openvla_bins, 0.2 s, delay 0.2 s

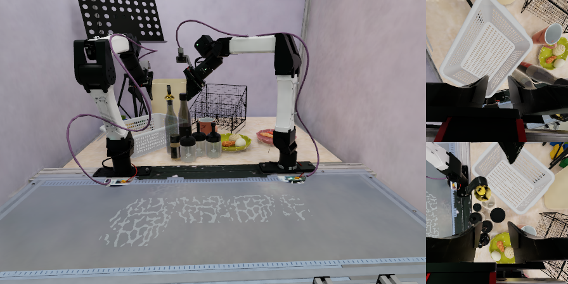R -103 -194 1016, -77 60 22, -1 -35 94, 62. L -296 -196 1068, 18 59 79, 98 -13 -13, 46. Camera 429, -1 -93 -36

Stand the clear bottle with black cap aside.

125 129 129 129 128 129 183 128 128 128 128 128 128 133
